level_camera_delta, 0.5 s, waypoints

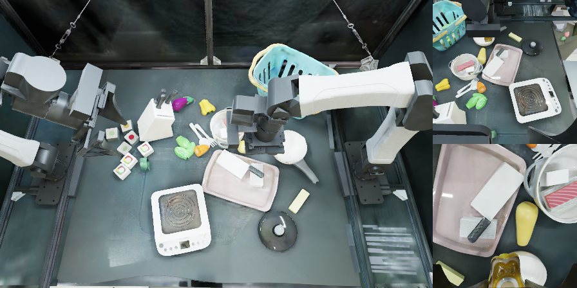R 160 707 326, -6 100 3, -4 -4 100, 45. L -214 539 267, 75 66 -3, -4 0 -100, 73. Camera 827, 0 91 42, 100 0 0

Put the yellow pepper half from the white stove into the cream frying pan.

R572513532513514494490 L500500500
